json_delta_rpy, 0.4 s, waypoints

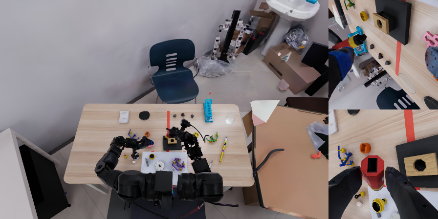R 373 -12 161, 53 46 -71, -14 -78 -61, 22. L 302 127 127, 15 -81 -57, 8 58 -81, 80. Camera -139 9 1249, 53 2 -85, 1 -100 -2

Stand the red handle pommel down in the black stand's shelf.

{"right": {"position": {"x": -5.9, "y": -0.7, "z": -4.1}, "rotation": {"roll": -13.0, "pitch": -10.8, "yaw": 1.4}, "grip": 0.00}, "left": {"position": {"x": -0.5, "y": -0.2, "z": -0.8}, "rotation": {"roll": 0.1, "pitch": 0.0, "yaw": -0.2}, "grip": 0.89}}
